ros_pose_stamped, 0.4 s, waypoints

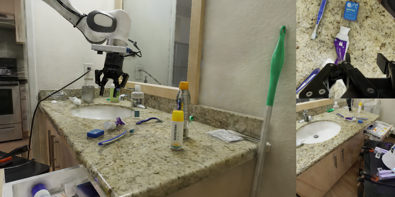R 371 -393 129, -28 2 -96, -19 98 7, 53. Camera -278 -844 235, 91 39 -15, 40 -92 3
pose: {position: {x: 0.3714, y: -0.3930, z: 0.1286}, orientation: {x: 0.101, y: -0.985, z: -0.023, w: 0.140}}
gripper: {position: 0.0529}

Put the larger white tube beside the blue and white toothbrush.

pose: {position: {x: 0.4702, y: -0.2468, z: 0.1147}, orientation: {x: 0.241, y: -0.968, z: -0.064, w: -0.032}}
gripper: {position: 0.0532}
